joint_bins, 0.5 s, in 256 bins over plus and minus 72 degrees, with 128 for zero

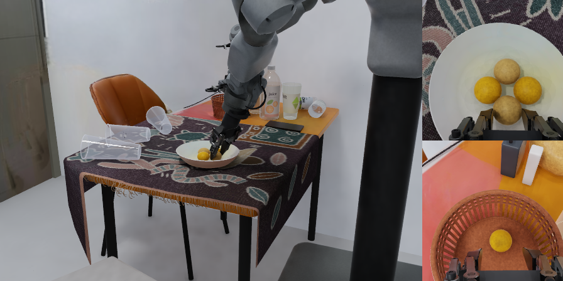R joints 9 49 -73 54 148 1 55, 634 -466 78, 28 -40 -88, -82 -57 0, 54. L joints -1 -51 78 -91 -100 21 -37, 470 105 27, 40 -17 -90, -39 -92 0, 38. Camera -13 1267 493, 38 -87 -31, -92 -40 0

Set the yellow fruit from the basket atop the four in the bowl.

128 128 128 128 128 128 128 158 126 128 131 128 127 126 128 151
